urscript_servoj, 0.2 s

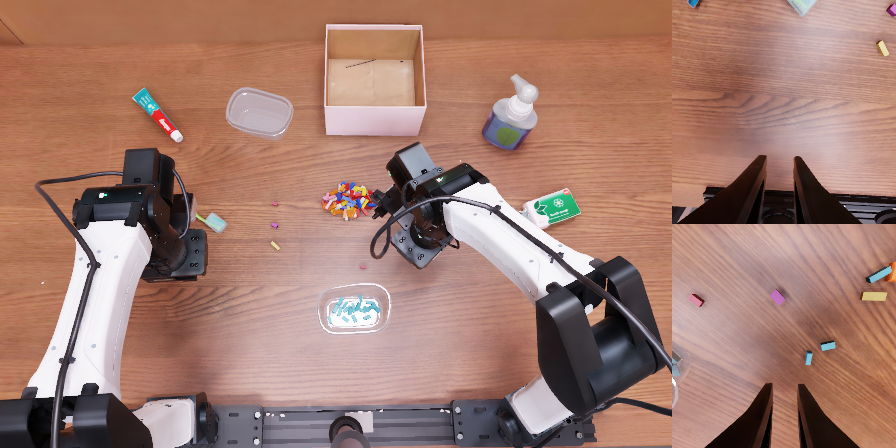R joints 27 101 67 -54 0 -17, 280 -111 71, 2 1 -100, 69 -72 1, 16. L joints 3 82 63 -72 0 0, 230 260 140, -1 -1 -100, 5 -100 1, 19. Camera 24 31 909, 34 0 -94, -2 -100 0
servoj([0.4690, 1.7584, 1.1623, -0.9462, -0.0035, -0.3025]) # right
rq_move(211) # right
servoj([0.0486, 1.4300, 1.0998, -1.2570, 0.0010, -0.0047]) # left
rq_move(202) # left

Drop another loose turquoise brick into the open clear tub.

servoj([0.4271, 1.7844, 1.1251, -0.8951, -0.0007, -0.3172]) # right
rq_move(209) # right
rq_move(200) # left
